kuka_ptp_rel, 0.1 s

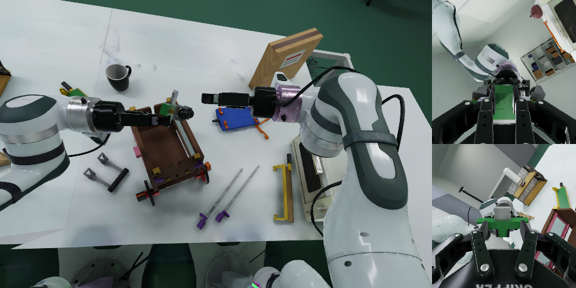R joints -52 -28 50 -125 102 87 -50, 475 -54 441, 7 99 -15, 55 -17 -81, 56. L joints -15 -8 1 -134 -101 88 -109, 432 36 396, -10 -98 17, 56 -20 -80, 25. Camera 150 11 868, 43 -18 -89, -2 -98 19

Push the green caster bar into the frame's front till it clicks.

R: PTP_REL {A1 -0.26, A2 -0.06, A3 0.35, A4 0.27, A5 -0.54, A6 0.40, A7 0.11}
R: GRIP(55.8)
L: PTP_REL {A1 0.13, A2 -0.01, A3 0.07, A4 0.53, A5 0.59, A6 0.10, A7 -0.06}
L: GRIP(0.0)
